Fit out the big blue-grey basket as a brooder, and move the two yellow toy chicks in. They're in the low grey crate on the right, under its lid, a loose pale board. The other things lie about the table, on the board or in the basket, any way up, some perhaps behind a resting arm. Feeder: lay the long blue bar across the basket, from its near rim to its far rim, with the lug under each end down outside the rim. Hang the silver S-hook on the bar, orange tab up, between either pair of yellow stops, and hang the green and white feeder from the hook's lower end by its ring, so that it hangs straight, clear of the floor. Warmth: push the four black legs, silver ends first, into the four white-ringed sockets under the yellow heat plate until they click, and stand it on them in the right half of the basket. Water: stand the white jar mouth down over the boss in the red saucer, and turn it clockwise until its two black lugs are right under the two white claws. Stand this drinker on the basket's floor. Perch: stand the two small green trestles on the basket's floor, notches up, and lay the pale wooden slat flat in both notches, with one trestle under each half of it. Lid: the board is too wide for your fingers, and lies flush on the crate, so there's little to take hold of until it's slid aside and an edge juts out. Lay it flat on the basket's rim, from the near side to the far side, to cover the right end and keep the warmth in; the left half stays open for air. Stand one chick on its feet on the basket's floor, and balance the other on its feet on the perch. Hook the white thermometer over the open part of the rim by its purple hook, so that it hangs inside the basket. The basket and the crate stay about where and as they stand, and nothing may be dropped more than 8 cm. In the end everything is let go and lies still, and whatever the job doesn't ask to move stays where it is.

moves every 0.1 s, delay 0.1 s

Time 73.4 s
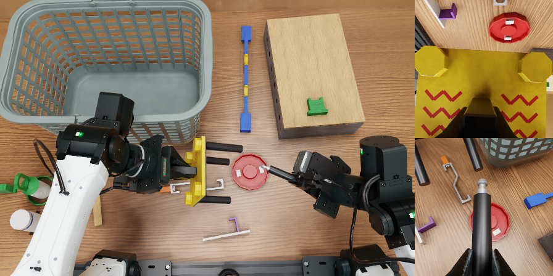C570 R531676290431565531536493593014 L482672294571571498498505600017

R442471475500467520490
R452472481500477516490
R461471485500485513490
R473474490500493509490
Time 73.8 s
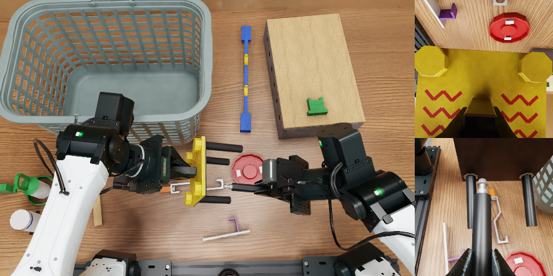C570 R513674285417555505504498600014 L482672294571571498498505600017

R481478493500497506490
R489481496500499505490
R494483499501500504490
R497484500502501504490
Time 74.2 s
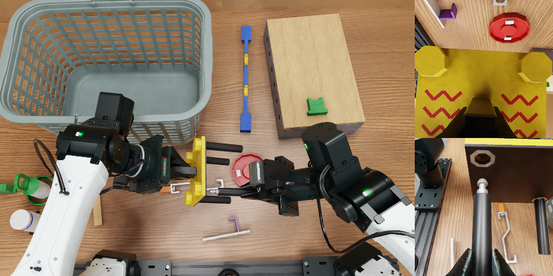C570 R508672283414552500500501600014 L482672294571571498498505600017

R497484499503500504490
R497484499504500503490
R497485498504499503490
R498486499504500503490
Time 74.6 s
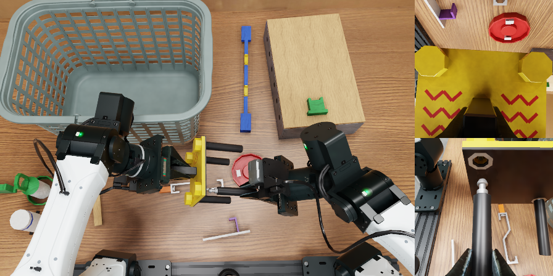C570 R507671283414551500501501600014 L482672294571571498498505600017

R500490499503500503490
R500495499
R500498500
hold
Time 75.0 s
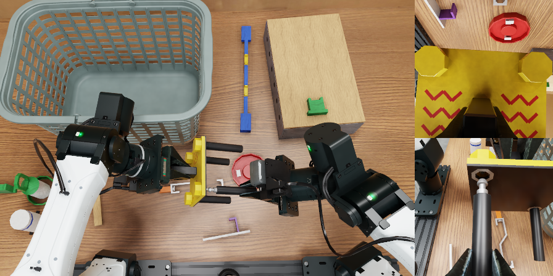C570 R507668283413549502501498600014 L482672294571571498498505600017

hold
R497499500500500499490
R494498500
R492498500
R495502502
R496502502
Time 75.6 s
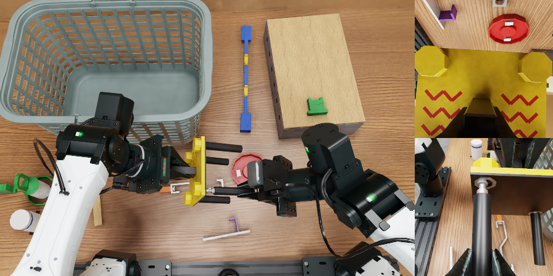C570 R506667282413549502500498600014 L481673294570572498498505600017

R497501502 L502499499
R497501502 L503499499
R497501502 L503498499
R497501502 L502499498
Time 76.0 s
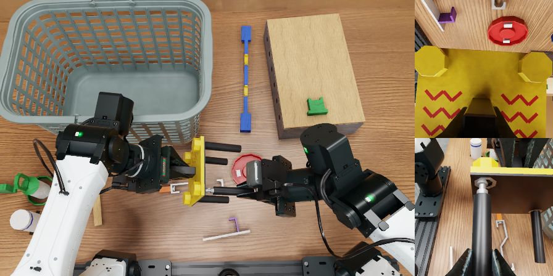C570 R506667282413550502501498600014 L481673294569572498498505600017

R497500501 L503498499
R498499501 L503498499
R498499501 L503498499
R499502501 L503498499
R500504502501499500490 L503498499
R501505502 L503498499
R501505502 L503498499
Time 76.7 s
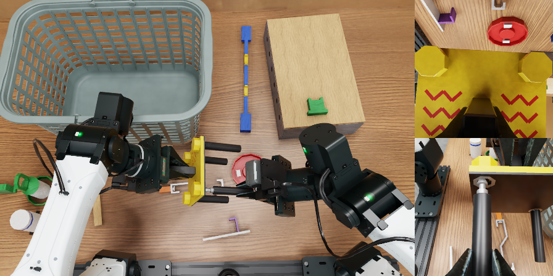C570 R505668283413550502501498600014 L481673294569572498497505600017

R502505501 L502499499
R502505499
R502505499
R502505499 L499502500
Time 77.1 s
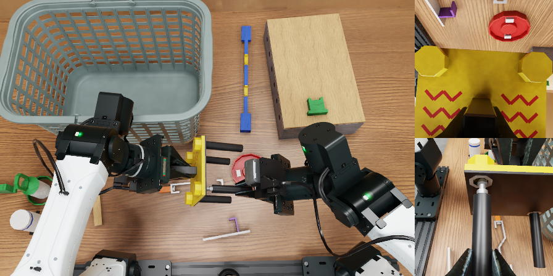C570 R505667283413550502501498600014 L482672294571570498498505600017

R502505499 L499502500
R502505499 L499502500
R502505499 L499502500
R502505499 L499502500
R502505499 L499502500
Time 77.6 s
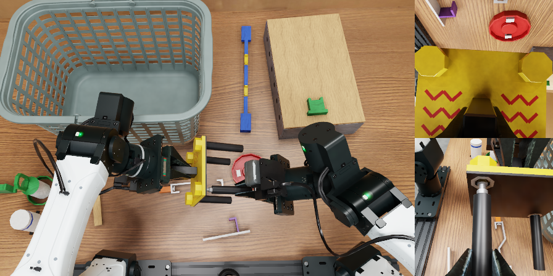C570 R505667283413549501500496600014 L482672294571570498498505600017

R502505499 L499502500
R502505499 L499502500
R502505499 L499501500
R501504499
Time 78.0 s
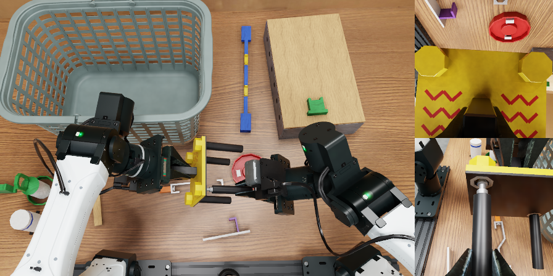C570 R505668283413549501500497600014 L482672294571571498498505600017

R501503499
hold
hold
hold
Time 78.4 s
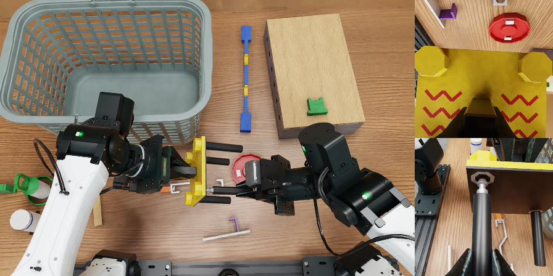C570 R505669283413550501500497600014 L482672294570571498498505600017

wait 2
R497493500501501501490
R495486500501502501490
R496491500500502501490
R498496500500501500490
R498496500
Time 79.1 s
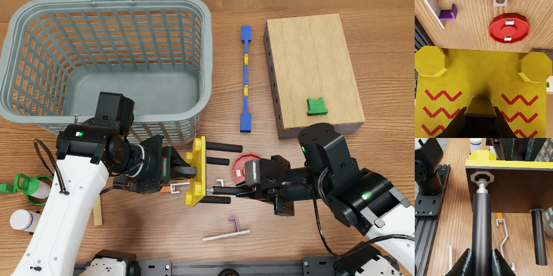C570 R505669283414550501501499600014 L482672294570571498498505600017

R498496501
R498496500
R498496500
R498496501
R498496500
R498496500
R498496501
R498496501
R499495501
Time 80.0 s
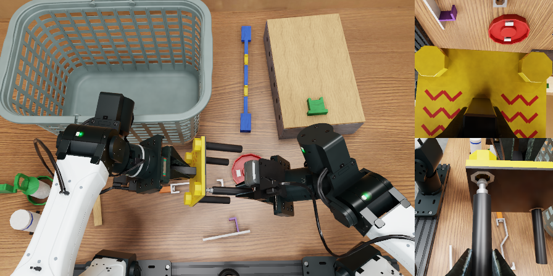C570 R505669283414551501501499600014 L481673294570572498498505600017

R499495501
R499495501
R499495501
R499495501
R499496501
R500498501
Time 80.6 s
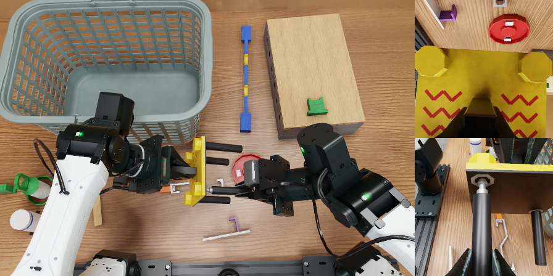C570 R505668283414550502501498600014 L482672294570571498498505600017

hold
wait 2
R497499500
R494498500
R494499500
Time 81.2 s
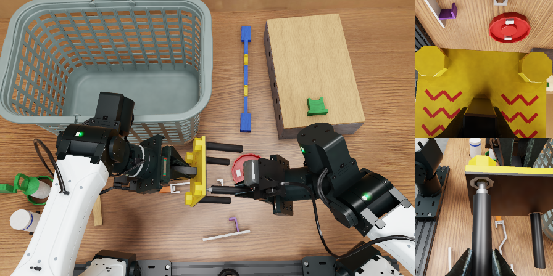C570 R504667283413550502501498600014 L482672294571571498498505600017

R494500501
R493500501
R493500501
R492500501
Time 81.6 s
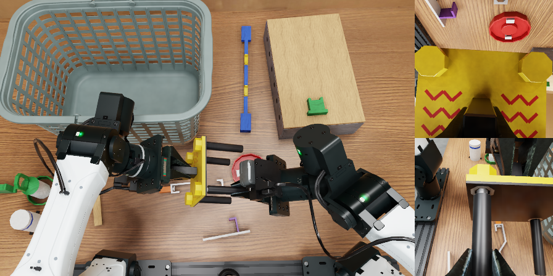C570 R503667283413550502501497600014 L482672294571571497498505600017

R491500501
R492500501
R491499501
R489496500 L502499499
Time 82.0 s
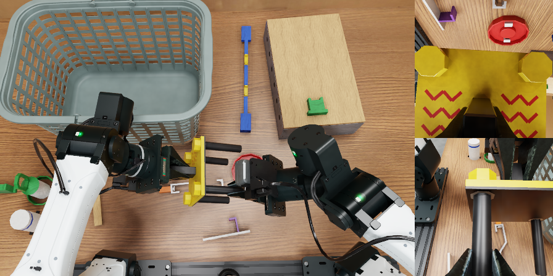C570 R501667283414551503502498600014 L481673294569572498497505600017

R489495500 L503498498
R490494499 L505497497499501497490
R491493499500498503490 L506496497499501496490
R500500500500500500490 L507496497499501496490
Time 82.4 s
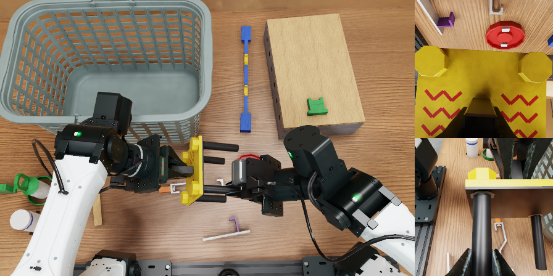C570 R501668283415552504503499600014 L480674295568573499497504600017

L507496497499501496490
L507496496499501496490
L507496496499501496490
R499499500500500500531 L507496496499501496490
R499500500500500500531 L507496496499501496490
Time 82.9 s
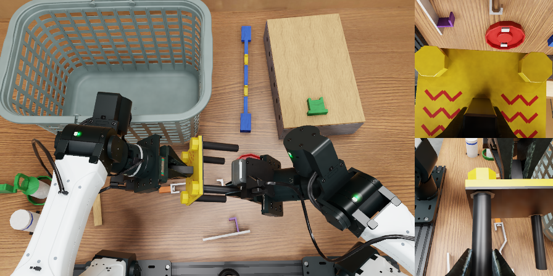C570 R501668283415552504504499600018 L480673295568573499497504600017

R499500500500500500523 L506496496499501496490
L503498498
hold
hold
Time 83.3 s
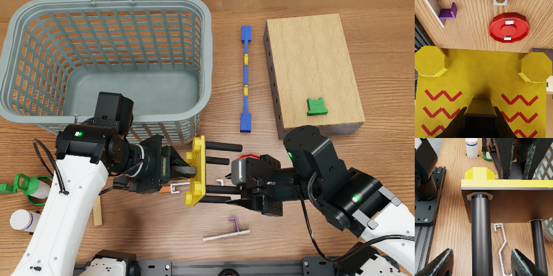C570 R500667283415552504503498600044 L482672294571571498497506600017

R507498499501500500500
R513495499501499501500
R526492499502502501500
R536488502503504502500
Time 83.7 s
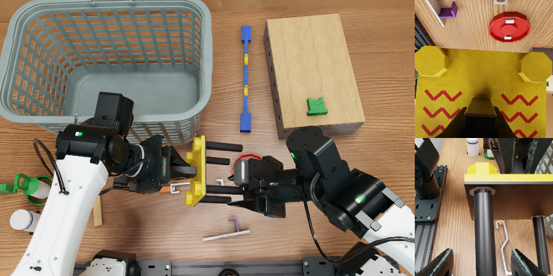C570 R503667283415553504505500600044 L482672294571570498497506600017

R545493508504514502500 L501494496504505500490
R549499513505521501500 L502486492508510498490
R552507520506530499500 L504470491518517495490
R554518526504536497500 L506454494528524492490
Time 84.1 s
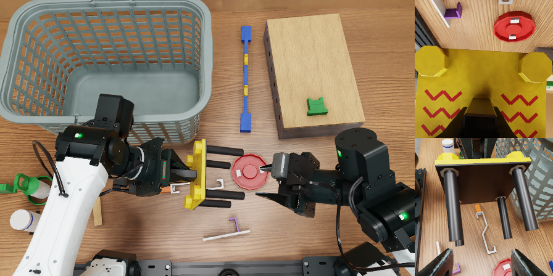C570 R517662287416549524524493597044 L482671291571570495502505600017

R557523531503541497500 L506440501539526490490
R560523533502545498500 L504436504545527489490
R562523530501546500500 L500437508549525490490
R564524529500547503500 L497438511550523492490
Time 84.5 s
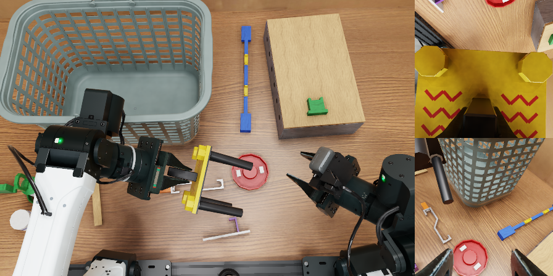C570 R534661295433542562561482578044 L483655289576565499524473593017

R567525526501547505500 L493440515552520495490
R569525524501547507500 L491442516553518498490
R570525520502547510500 L489447519553517502490
R571524517503547512500 L488450522553516504490
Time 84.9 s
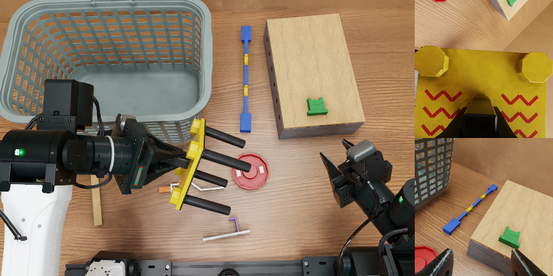C570 R553662304466531589590481540044 L481638293581557515537432563017

R569524512505544514500 L486455525552514508490
R568524509506543514500 L484459528551513510490
R555523504504534513500 L482463531549512514490
R544522501501527511500 L481466532549512518490
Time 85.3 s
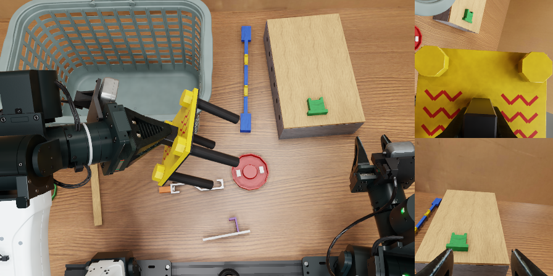C570 R571663309502517599600492499044 L477625300580551532547414518017

R529519499499518507500 L480470534549512521490
R518519499497511504500 L478472535548511523490
R513519499496507502500 L476477538547510526490
R510519500496505502500 L475480540546509529490
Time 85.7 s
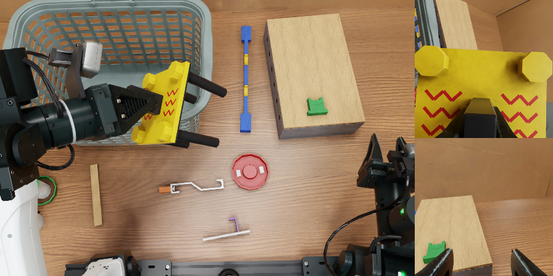C570 R578663309516514598599499484044 L472616310576545546561425473017

R509519500496505501500 L473487542544509532490
R507519500496504501500 L471492544542509535490
R506515500497503501500 L470502547540510538490
R504508500 L469509549538511541490
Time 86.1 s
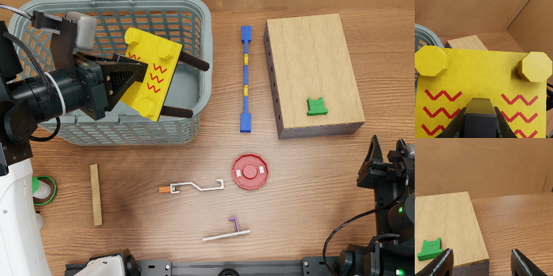C570 R579667309518516597598500481044 L466613322571543556571461441017

R502504500 L472522549533514542490
L474531549530516544490
L478546546523518543490
L481557542517520542490
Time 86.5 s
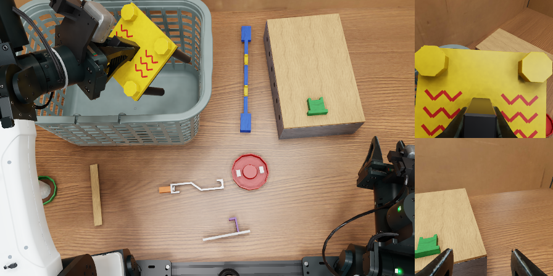C570 R580668309520517597598500480044 L460623336564550558566504425017

L487565535510522538490
L492570530505523535490
L496573523499523531490
L498573519496522528490
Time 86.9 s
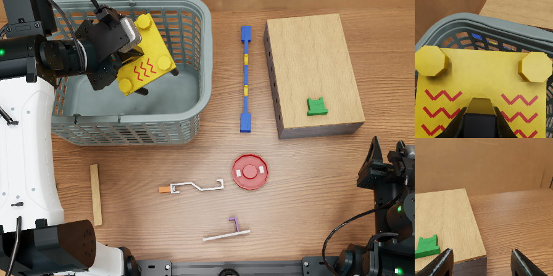C570 R580668309520517597598500480044 L459645346556569546539527412017

L500572514493521523490
L501569512491520520490
L504569507488518515490
L506568505486516511490
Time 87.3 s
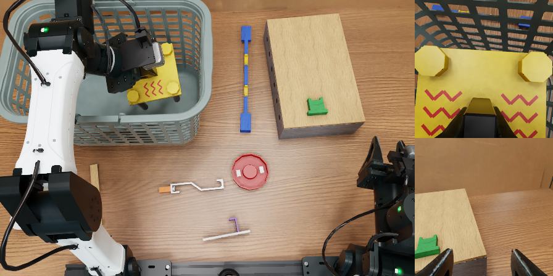C570 R580668309520517597598500480044 L462666348552581526518520404017

L506564503486512506490
L505561500486509502490
L502549502492505501490
L500541502496503501490
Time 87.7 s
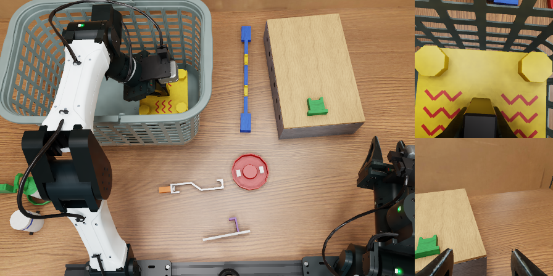C570 R580668309520517597598500480044 L465688348551586504506501400017

L499528502
L499521502
L499515502
L499513501
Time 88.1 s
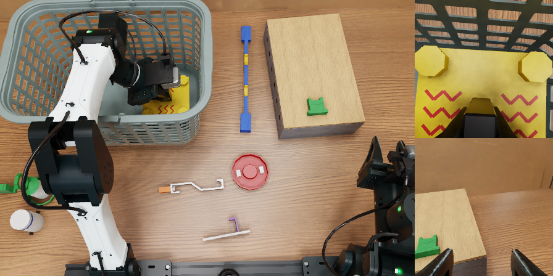C570 R580668309520517597598500480044 L465693349551586504506501400017

L499512500
L499511500
L499511500
L499511500
L499510500
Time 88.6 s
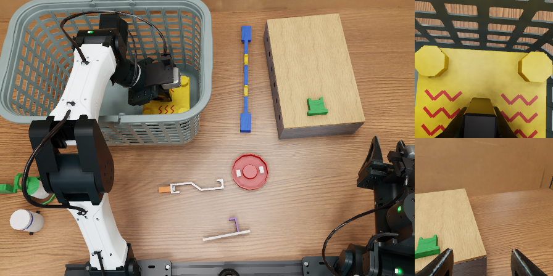C570 R580668309520517597598500480044 L465694349551586503505501400017

L499506500
L499502500
hold
hold
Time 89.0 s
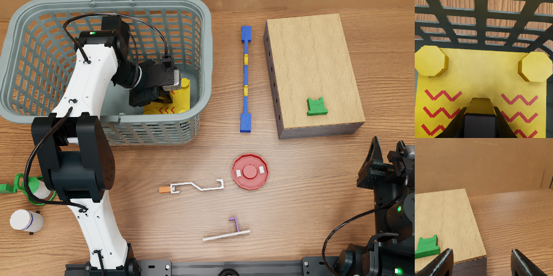C570 R580668309520517597598500480044 L466696349551586502504500400017

hold
L499500500501500501529
L499500500501500501529
L499500499500500500522
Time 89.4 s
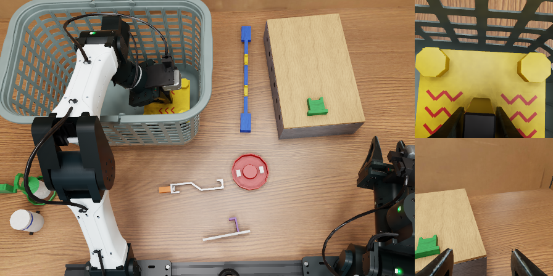C570 R580668309520517597598500480044 L466696349550586502504501400044

hold
hold
hold
L495492501501499500500
L491483503
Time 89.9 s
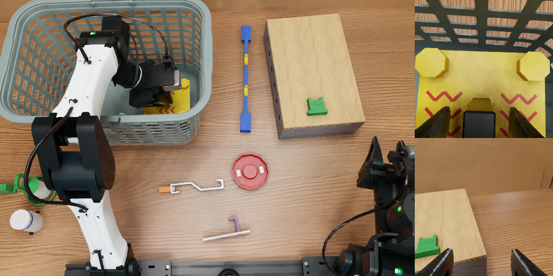C570 R580668309520517597598500480044 L466696349550586502503500400044

L483470504503498500500
L477459508505497500500
L465448509507494500500
L458439509509491500500
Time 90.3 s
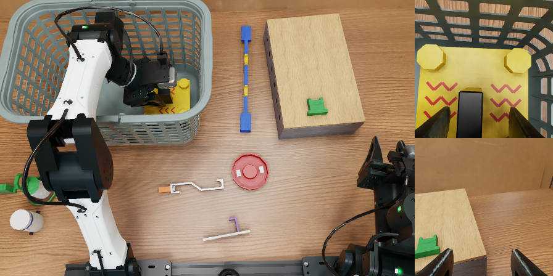C570 R580668309520517597598500480044 L462690347550586499504497400044

L454435508512488500500
L452434507513485500500
L451433503514484500500
L451435501515483501500
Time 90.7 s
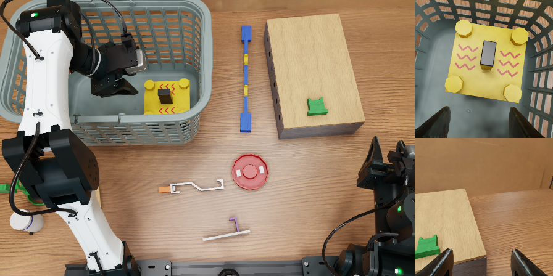C570 R580668309520517597598500480044 L448674348550586511517502402044

L450438494515481502500
L450440488514480503500
L450448478510477503500
L449455472507475503500
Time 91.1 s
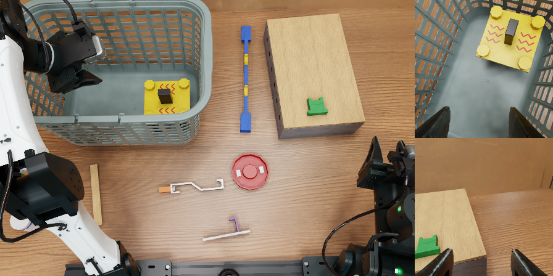C570 R580668309520517597598500480044 L431658346544585531535516407044

L450463463504473502527
L450470458501471502527
L451480452498469501513
L451487450496468501500
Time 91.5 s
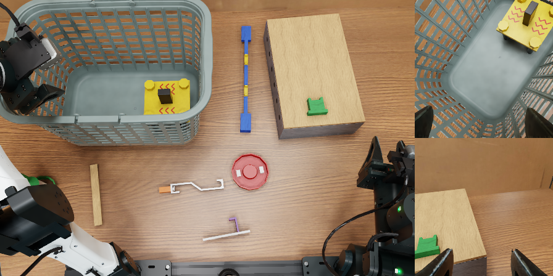C570 R580668309520517597598500480044 L413645333530583547560522423070

L450498449493467500500
L449505450492466499500
L450516452490466498500
L450522454490467497500
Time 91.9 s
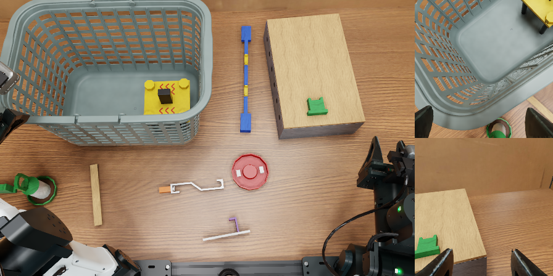C570 R580668309520517597598500480044 L397647317515586548583516446070

L451532458489470496500
L450540462488472495500
L453545466488475496500
L454550469488477496500
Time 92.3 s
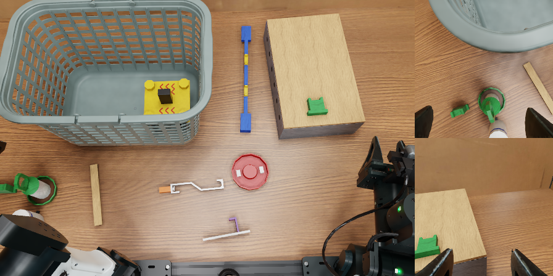C570 R580668309520517597598500480044 L384656307507590543594509467070

L456557472488480495500
L458561473488481494500
L463563475489484495500
L466564476490485496500
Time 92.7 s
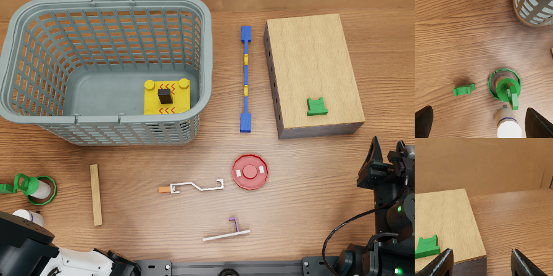C570 R580668309520517597598500480044 L370673300502593536599504484070

L471565478490487497500
L475566480491489497500
L482561485492491497500
L488556489493493498500
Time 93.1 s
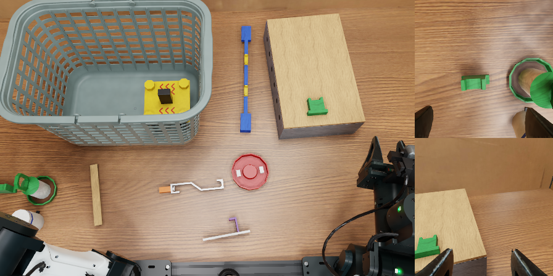C570 R580668309520517597598500480044 L361696296500595530600502493070

L494541492495495498500
L497529495496496498500
L497517495497496499500
L497511495497496499500
